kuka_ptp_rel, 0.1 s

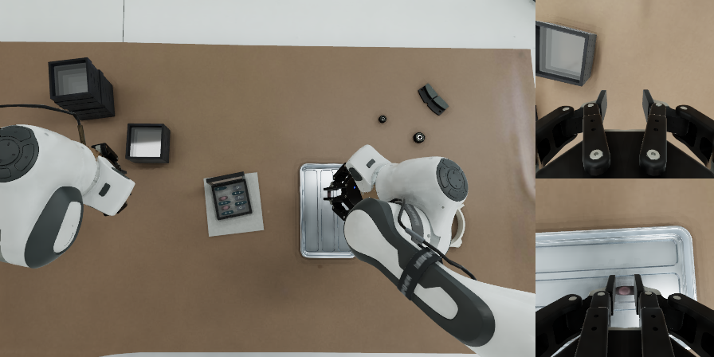R joints -8 11 27 -130 29 148 -91, 517 -168 46, 3 38 -92, 100 -6 1, 21. L joints -5 -3 -11 -125 1 126 63, 526 297 151, 3 1 -100, -97 -23 -3, 44. Camera 427 7 886, 15 -3 -99, 0 -100 3

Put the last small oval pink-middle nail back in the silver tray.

R: PTP_REL {A1 0.02, A2 0.34, A3 0.00, A4 -0.12, A5 0.18, A6 0.48, A7 -0.33}
R: GRIP(0.0)
L: GRIP(44.0)
